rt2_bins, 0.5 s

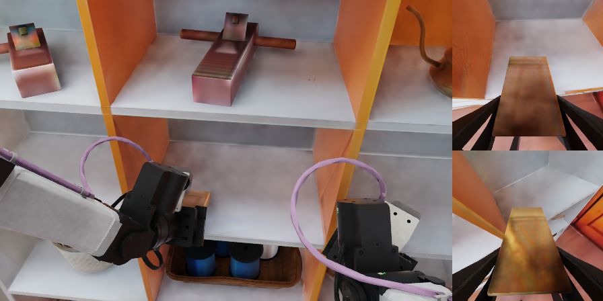R 274 -252 98, 74 -33 -59, -50 -85 -16, 66. L 339 80 68, 74 -12 -66, -12 -99 4, 76. Camera -132 -48 617, 78 7 -62, 8 -100 0

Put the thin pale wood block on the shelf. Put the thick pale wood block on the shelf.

0 119 137 129 131 128 120 185 187 122 114 132 116 137 156
